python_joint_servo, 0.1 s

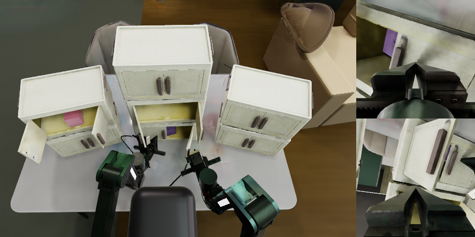R joints 30 106 23 69 18 -13, 382 -106 162, 95 18 -24, -24 93 -27, 0. L joints -16 147 55 85 7 -15, 501 71 72, 90 -42 -11, 38 88 -30, 0. Camera 5 -5 1063, 52 -3 -85, -5 -100 1
right.servo_j([0.528, 1.845, 0.398, 1.213, 0.322, -0.230])
right.gripper.move(0.000)
left.servo_j([-0.281, 2.558, 0.966, 1.487, 0.130, -0.264])
left.gripper.move(0.000)

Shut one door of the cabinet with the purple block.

right.servo_j([0.482, 2.078, 0.437, 1.388, 0.282, -0.292])
left.servo_j([-0.215, 2.538, 0.910, 1.495, 0.166, -0.240])
